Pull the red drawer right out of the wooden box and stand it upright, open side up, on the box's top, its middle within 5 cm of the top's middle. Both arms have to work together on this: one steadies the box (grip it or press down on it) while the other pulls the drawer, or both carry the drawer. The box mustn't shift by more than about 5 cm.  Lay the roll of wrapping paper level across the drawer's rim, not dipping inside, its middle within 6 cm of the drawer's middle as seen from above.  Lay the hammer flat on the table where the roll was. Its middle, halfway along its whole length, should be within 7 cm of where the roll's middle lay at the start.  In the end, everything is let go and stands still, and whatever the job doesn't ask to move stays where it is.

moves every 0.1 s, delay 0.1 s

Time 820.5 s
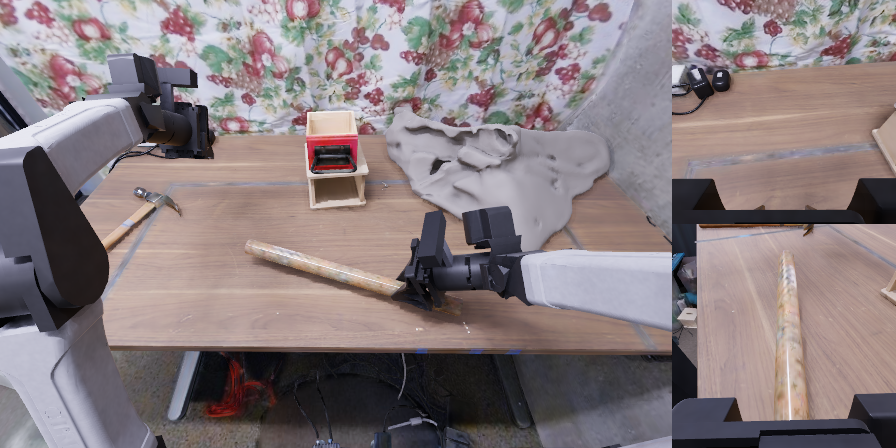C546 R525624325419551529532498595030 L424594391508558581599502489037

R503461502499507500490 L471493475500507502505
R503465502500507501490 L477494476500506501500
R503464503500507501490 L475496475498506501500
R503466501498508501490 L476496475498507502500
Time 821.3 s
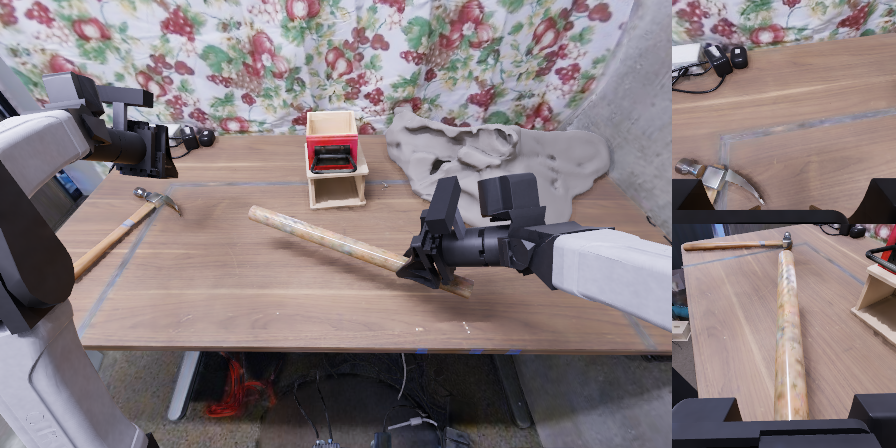C546 R526608328422550537541498591030 L404599381512563577598503482045

R503472499499506501490 L472511475495507501500
R502474499500505501490 L476508480496506501500
R502478498500504501490 L474511482496506501500
R501483497500504501490 L474512482496507501500
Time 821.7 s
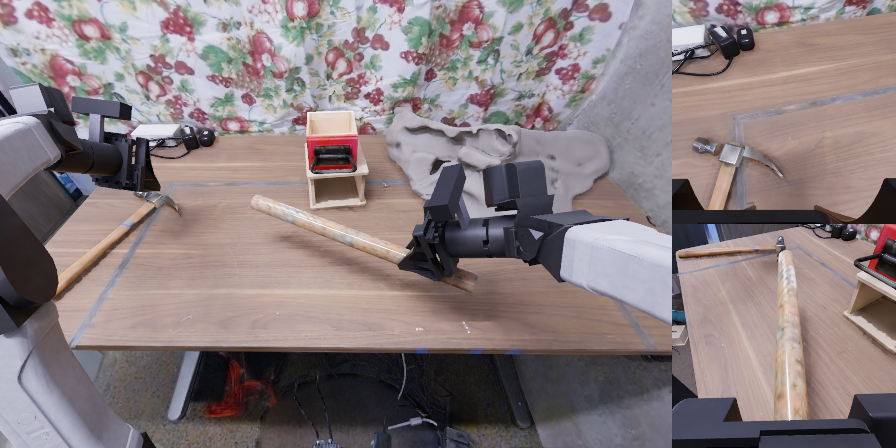C546 R527604328423551539544499590030 L395603374514567573598503479050

R501486497500503501490 L469513481495507501500
R501486497501503501490 L475510483496506501500
R501485498 L473510482496506501507
R500487499 L474511480496506500507
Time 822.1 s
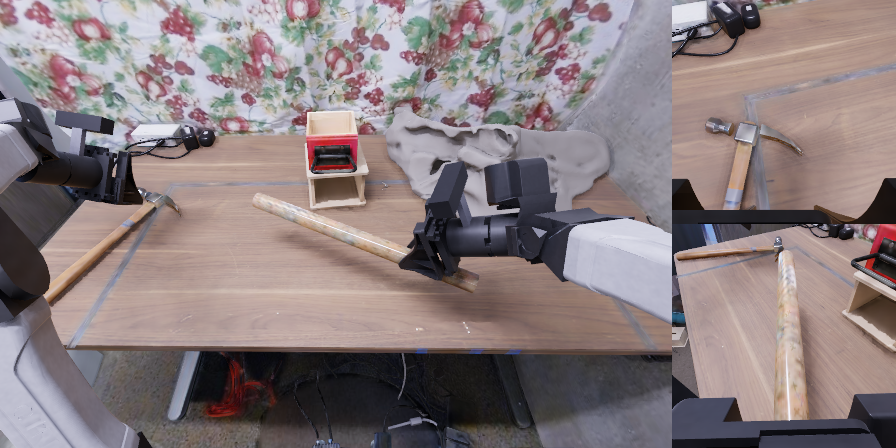C546 R527603328423551540546500589030 L386608370516571569597502475052

R500492500 L470512480496507500505
R500497500 L476510483496505500500
L475511481496505500500
L478510482496506500500
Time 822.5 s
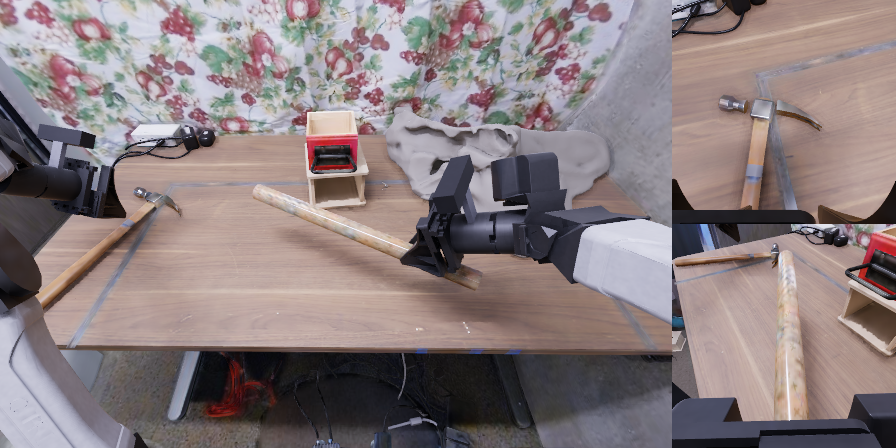C546 R527601328424550541547499588030 L376613365517574565596501473057

L477509484497506500500
L480508484497505500500
L486505486497504500500
L490503488498504500505
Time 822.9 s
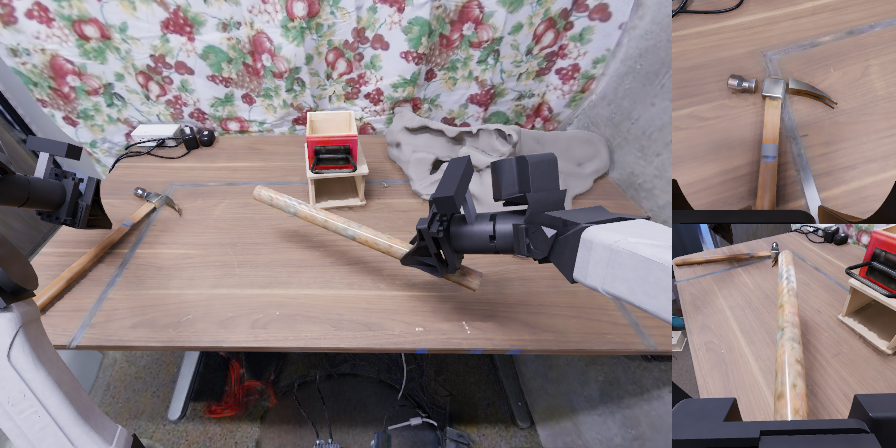C546 R527601328424550541547499588030 L369617361519577561595501469057

L491501492499504500505
L491501493499503500500
L490501492
L491501491
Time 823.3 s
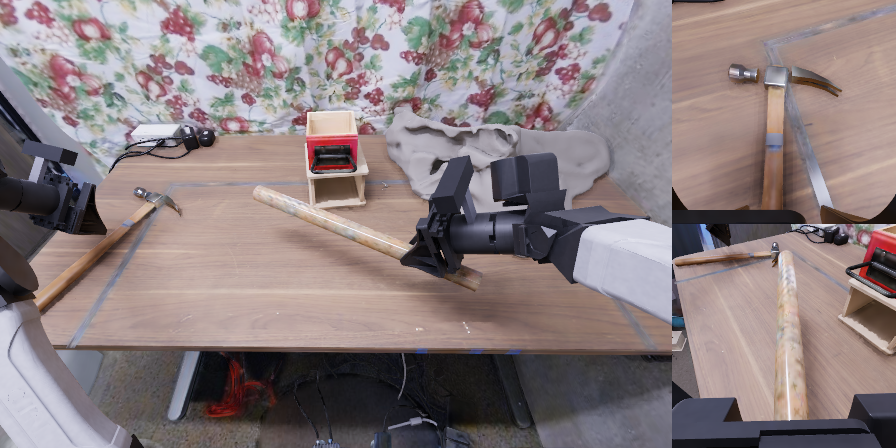C546 R527601327424550541547499588030 L366618360520578559594501467061

L491501492499502500500
L491500493
L492500494
L495499494
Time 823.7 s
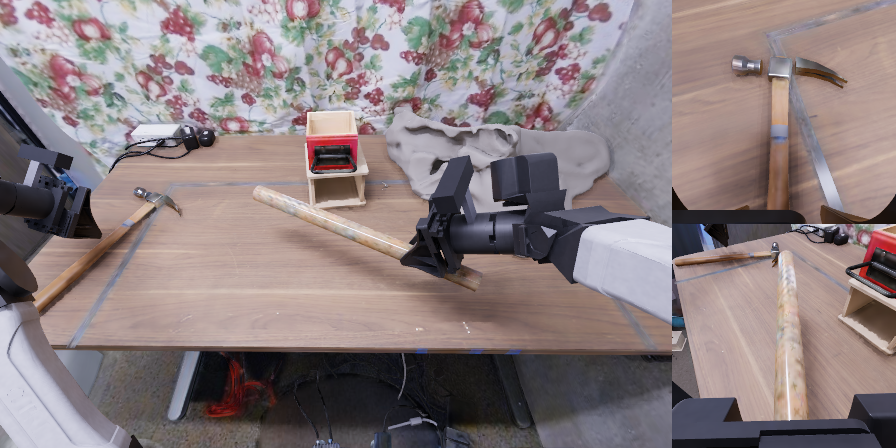C546 R527601327424550541547499588030 L364619358521579558594500466061

L496498496
L496497498
L497497498
L497497498
